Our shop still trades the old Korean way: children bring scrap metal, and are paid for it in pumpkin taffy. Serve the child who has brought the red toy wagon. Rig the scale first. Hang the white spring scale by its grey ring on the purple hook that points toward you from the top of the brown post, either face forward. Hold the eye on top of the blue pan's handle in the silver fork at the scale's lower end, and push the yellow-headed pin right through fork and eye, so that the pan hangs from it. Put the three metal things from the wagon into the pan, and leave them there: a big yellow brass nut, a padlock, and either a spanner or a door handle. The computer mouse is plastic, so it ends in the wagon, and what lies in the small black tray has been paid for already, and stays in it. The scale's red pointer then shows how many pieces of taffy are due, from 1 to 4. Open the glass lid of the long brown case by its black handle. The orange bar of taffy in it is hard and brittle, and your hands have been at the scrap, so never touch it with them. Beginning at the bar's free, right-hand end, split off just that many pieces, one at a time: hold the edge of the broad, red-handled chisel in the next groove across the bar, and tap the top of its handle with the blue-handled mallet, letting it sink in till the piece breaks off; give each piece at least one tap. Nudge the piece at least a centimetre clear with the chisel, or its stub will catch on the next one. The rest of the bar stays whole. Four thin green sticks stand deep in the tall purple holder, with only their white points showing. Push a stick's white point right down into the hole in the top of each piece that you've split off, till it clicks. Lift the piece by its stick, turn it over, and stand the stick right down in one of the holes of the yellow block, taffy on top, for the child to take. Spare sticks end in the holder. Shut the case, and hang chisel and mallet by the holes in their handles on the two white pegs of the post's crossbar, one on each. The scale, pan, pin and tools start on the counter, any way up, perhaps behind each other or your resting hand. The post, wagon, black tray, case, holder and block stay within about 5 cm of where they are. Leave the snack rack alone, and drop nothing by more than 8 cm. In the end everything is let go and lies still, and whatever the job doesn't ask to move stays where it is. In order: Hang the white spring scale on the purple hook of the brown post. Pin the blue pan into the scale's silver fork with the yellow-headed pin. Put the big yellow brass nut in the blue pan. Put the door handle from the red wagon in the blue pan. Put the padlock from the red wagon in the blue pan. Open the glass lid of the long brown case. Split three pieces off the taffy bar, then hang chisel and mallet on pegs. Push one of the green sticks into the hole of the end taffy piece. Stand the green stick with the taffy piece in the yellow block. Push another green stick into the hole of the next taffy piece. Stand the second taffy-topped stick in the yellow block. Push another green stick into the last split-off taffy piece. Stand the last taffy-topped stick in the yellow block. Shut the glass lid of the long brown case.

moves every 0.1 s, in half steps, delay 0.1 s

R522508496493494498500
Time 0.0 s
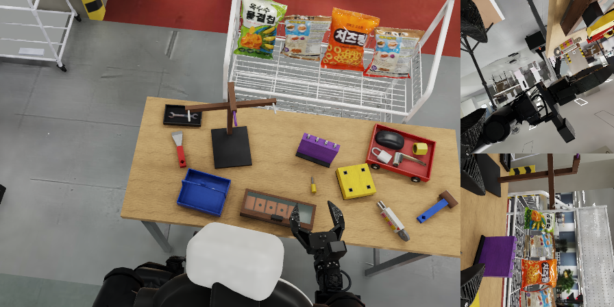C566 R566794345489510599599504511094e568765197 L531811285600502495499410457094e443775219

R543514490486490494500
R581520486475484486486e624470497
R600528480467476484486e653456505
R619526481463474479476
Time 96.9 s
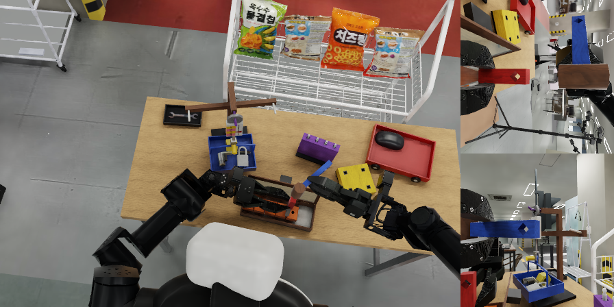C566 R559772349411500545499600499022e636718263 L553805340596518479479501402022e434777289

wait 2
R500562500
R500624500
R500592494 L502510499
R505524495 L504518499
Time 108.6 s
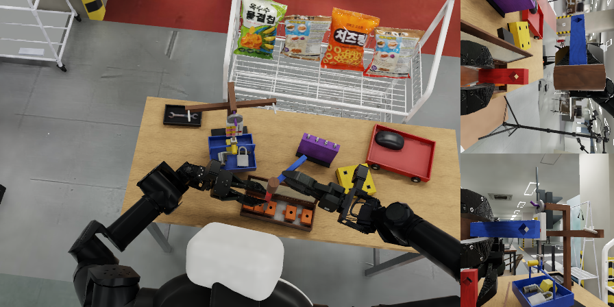C566 R541772353411500545499600499022e635719269 L535804344595524479479501402022e420772291

L499508496
L499506496
L499506496
L499506496
L499506496
L499506496
L499506496
L499506496
L499504496
hold
Le507506496
Le507506496
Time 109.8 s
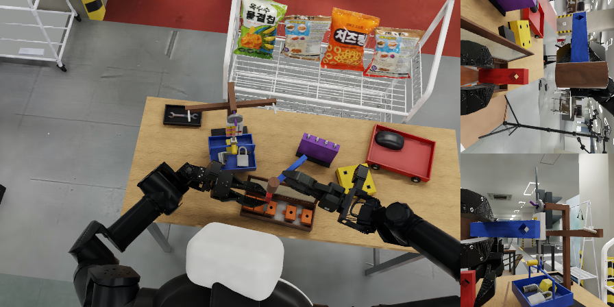C566 R541772353411500545499600499022e635719269 L535805344595524479478501402022e421772291

hold
hold
hold
R498562499
R498624499
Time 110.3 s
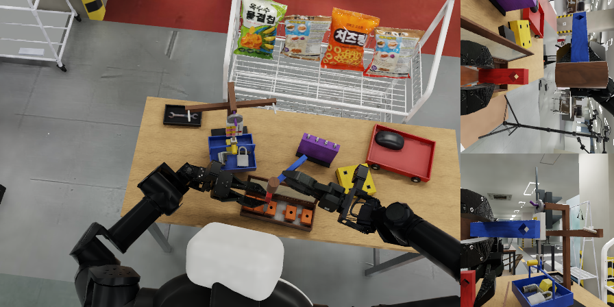C566 R541775354411498545498600501022e634720271 L535805343595524479478501402022e421773290

R499592490 L501508502
R505524495 L502514501
R507456496 L505504503
R503402495 L503498503
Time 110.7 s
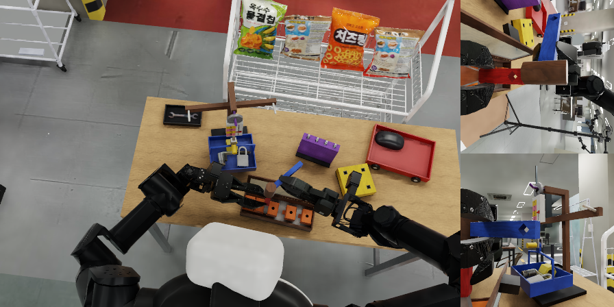C566 R541781353411501545500600498022e633722274 L535807343595524479478500402022e422773290

R498416501 L501498504
R496466499 L501498504
R496498495 L501498504
R499500496 L503498503
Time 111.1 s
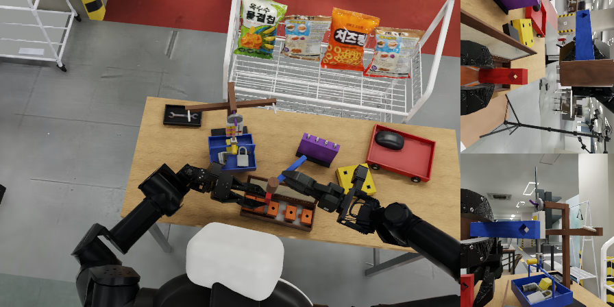C566 R541773353411500545499600499022e635719269 L535807343595524479478501402022e422773290

L503498503
L501498504
L501498504
L501498504
L501498504
L501498504
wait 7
R508490500 L510496497501502502490
R518480499 L517496495502502506490
R521474500 L519494495502502506490
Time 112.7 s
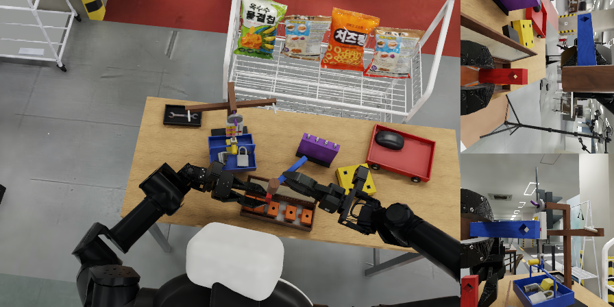C566 R543772352410500545499600499022e635718268 L536807344594526479478500402022e422773291

R517472501 L515494494502502506490
R509472502 L509496495
R502472501 L503494497
R497482503 L496480499
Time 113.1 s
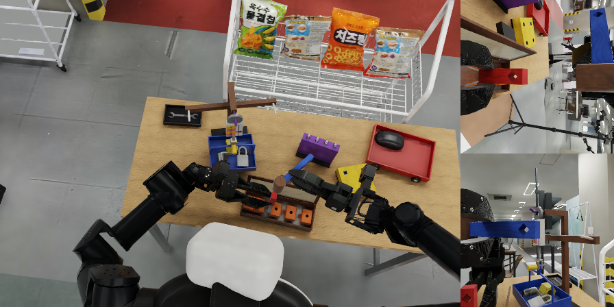C566 R545766352411500545499600499022e636717265 L538806343593529478477500403022e422772292

R493494504 L494460500
R495500504 L495452504
L497458505
L499476502
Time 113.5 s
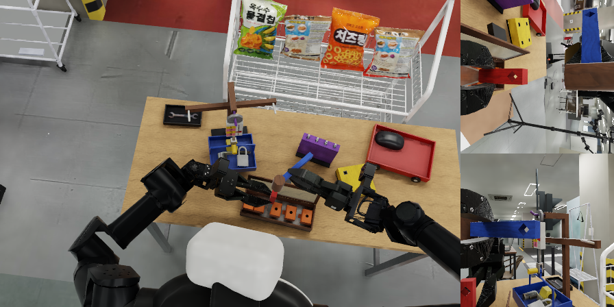C566 R544766352410500545499600499022e636717264 L538800343593529478477500403022e420771292

L499490502
hold
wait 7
R496504524503500487490
R494506545508502475490
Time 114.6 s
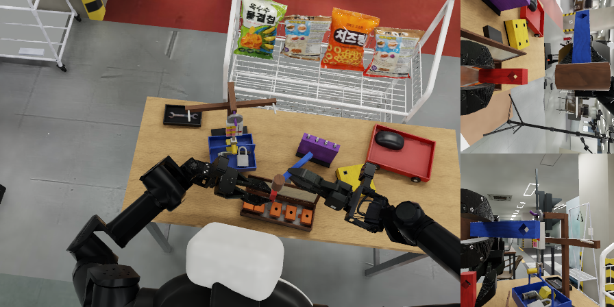C566 R544768355411506545506600500022e636716265 L538798343593529479477500403022e420770292

R492498562515504458490
R490504563517504443490
R487496549522502438490 L480494503498486501490
R485496535524504435490 L458490507498474501490
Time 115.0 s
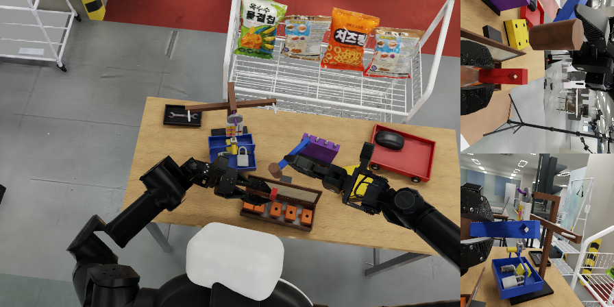C566 R543771366420533550543590509022e636713268 L536797344594529482482500402022e416770288

R485502527522506436490 L423484513496452501490
R482506524522506438490 L402478519492434502490
R479516531520506438490 L397474516489432505490
R477522537520506436490 L405472518489434505490
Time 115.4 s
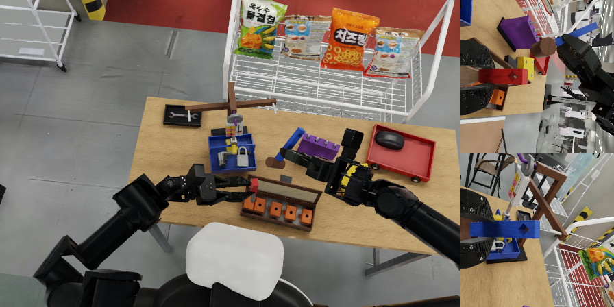C566 R542775373447559561581557515022e633710275 L518793350592531523526495403022e402767272

R479530551518506439490 L414470526489434505490e471488404
R479538558517508441490 L417474531487434506490e502506416
R486542560515508448490 L426468539489438505490
R484542556509506458490e424492594 L431472542490440507490
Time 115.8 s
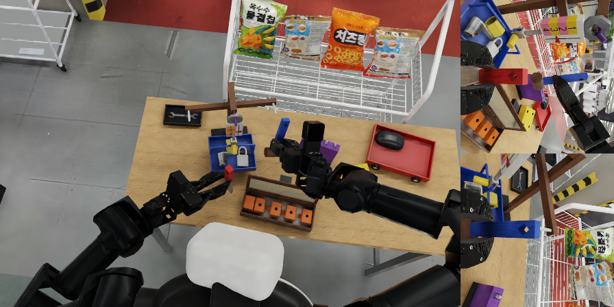C566 R539782385479566572598515514022e623709294 L500788358569539560568491428022e399766257

R494532545507506471490e440492567 L439472548491444507490
R498518536507504479490 L449472547493448504490
R503510520503502489490 L451472555493450504490e601564528
R502502506 L459474553493452504490e614560543
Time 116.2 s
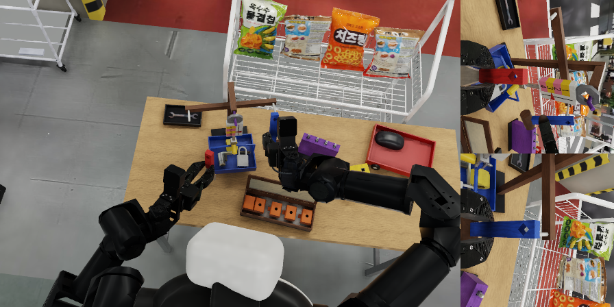C566 R537786392492566575599499512022e613708305 L487785367538548579592491462022e413776258

R504502501 L459476561493452506490
L463482560491456507490
L470486558493460506490
L474488555495462505490e552500567
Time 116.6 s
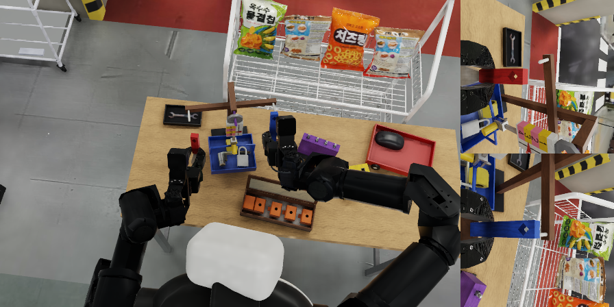C566 R538787392492566575599499511022e612708305 L477781379506554584600496496022e433783268

L483494542495472504490e520492557
L490498532495482505490
L495500518497490503490
L504500505
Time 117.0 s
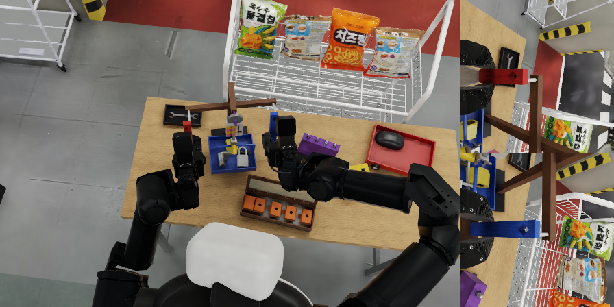C566 R538787392492566575599499512022e612708305 L474780386491556582599499512022e440783277

hold
Le492498502
Le492498502
hold
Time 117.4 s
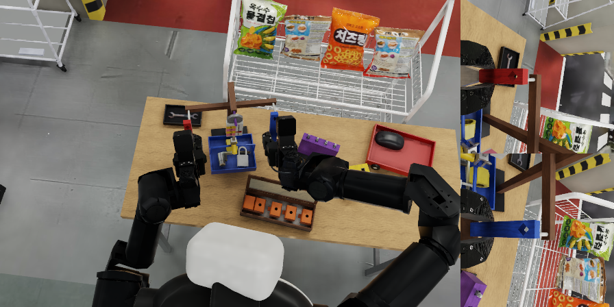C566 R538787392492566575599499512022e613708305 L474780386491556582599498512022e440783278

hold
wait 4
R501500504502500501490 L502500506
R505502509505498503490 L503500512502502501490
R507506509505498503490 L504498513
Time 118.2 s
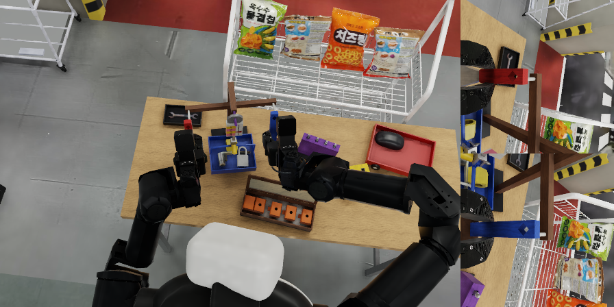C566 R538786394491564576599499513022e613708305 L474780387491556582599499511022e439782279

R507510509 L501502512e478492517
R503510510 L502502514e476490517
R500506508 L499504511
R498506509 L499504511
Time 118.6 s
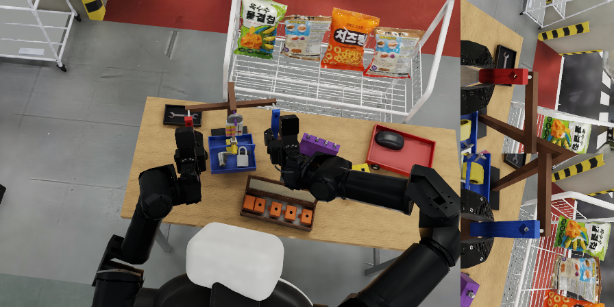C566 R539787396491563577599499513022e613709305 L474781389491556583599499511022e436781281

R496508509 L499502513
R494508510 L499502511
R494506510 L499502511e482492511
R495506512 L499504513e481492514
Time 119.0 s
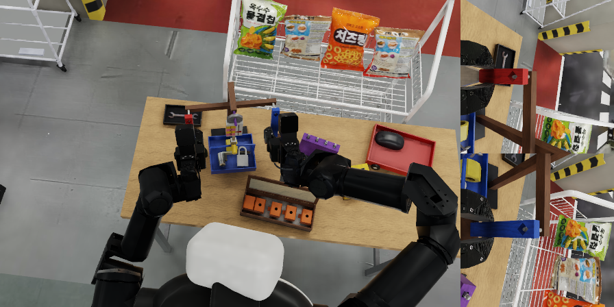C566 R539788398491563577599499513022e612709306 L474781391491556583599499511022e435780282

R496504509 L499504511
R496504509 L499502511
R495506512 L499502513
R494506510 L499502511
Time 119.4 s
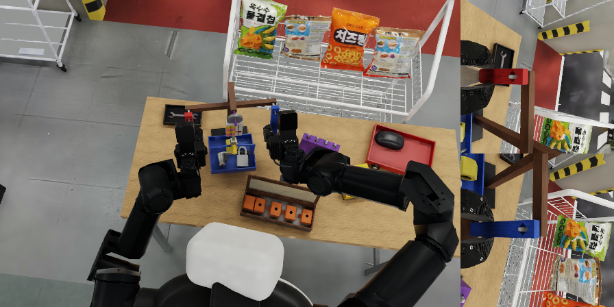C566 R539789400491563577599499513022e610710307 L474782394491556583599499511022e433779284

R496506509 L499502511
R495506512 L499504513e489492511
R496506507 L498502509e486492510
R496504501
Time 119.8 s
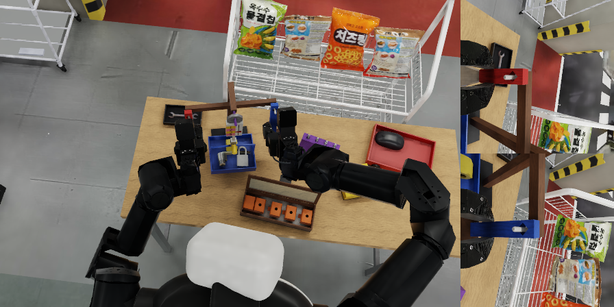C566 R538790403491563577599499513022e609710308 L473783396491556583599499511022e432778285

R498502499
R498502499
R498502499
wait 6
R499500502504500501490 L501500502502500501490
R499502504507500502490 L501502502
R499504504509498502490 L500504500504500501490
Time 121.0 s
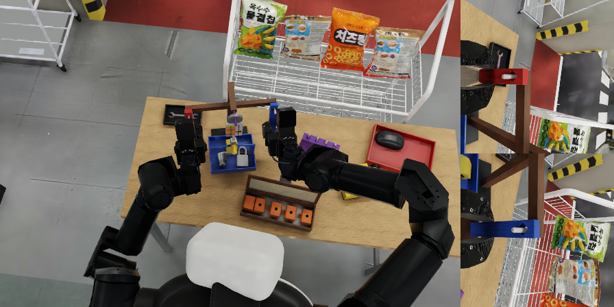C566 R538790403490561578599500513022e609711308 L474782396491554583599499511022e431778285

R499504504509498502490 L500504500506500500490
R499504504509500502490 L500506500505500503490
R500504506509500502490 L500506500505500503490
R502504506509500502490 L500504500504500501490
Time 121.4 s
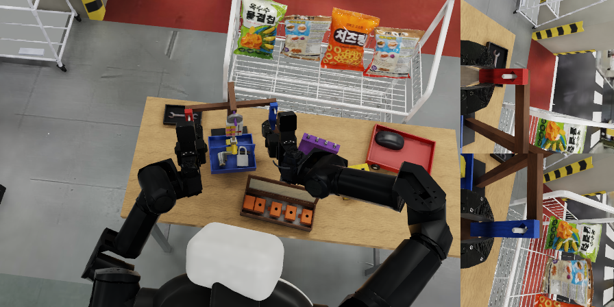C566 R537790405489556582599500514022e609714308 L474783397491551586599500511022e429778283

R502504506509500502490 L499506498504500501490
R501504502504500501532 L500504500506500500490
R502504499500500500532 L500506500505500503490
R504488478500500500528 L500504500505500503490
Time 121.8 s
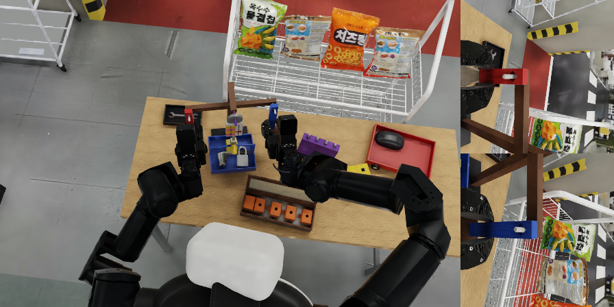C566 R538790405488553584599501514043e611715307 L474783398490547588599500511022e428779281

R507474459500500500514
R506466448500500500505 L499506496502500499531
R506464446 L499502498502500499531
R517480464498494499496 L503494481501500502527
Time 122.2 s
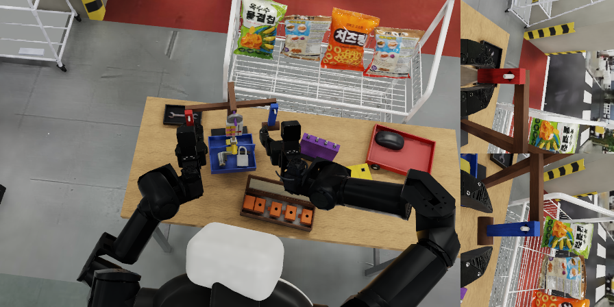C566 R539785396489553584599501513052e615713303 L474783398490545589599499511039e427779280

R529496484498490499495 L504484463501500502512
R562502497490480494482 L507480450
R580506496480468489484 L505478445
R597498506477468486476 L503482458
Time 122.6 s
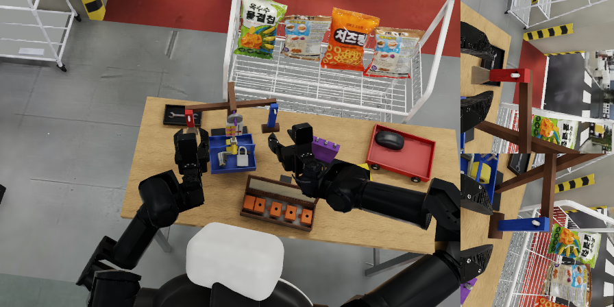C566 R548786393476561576595500530039e621707296 L475779389490545589599500511050e427780277

R591502506472464483482 L502488470
R586512509470466481487 L500494484
R581520515469470479493 L498498494
R565526511474478482500
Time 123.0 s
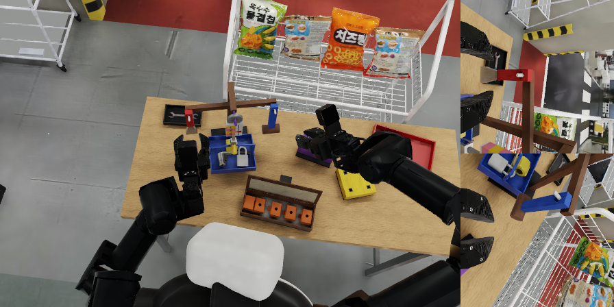C566 R563790392466579550583500556021e622698294 L475777386490545589599500511050e427780275

R558524513479484485500 Le513506494
R539520506485488490500 Le515506494
R529512508490494493500
R518508503495498497500
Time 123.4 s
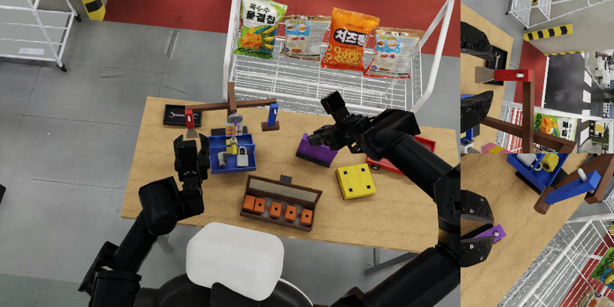C566 R570794393468587537577501564020e616695300 L475777386490545589599500511050e428781274

R509504504
R503506497
R504502499
R504502499
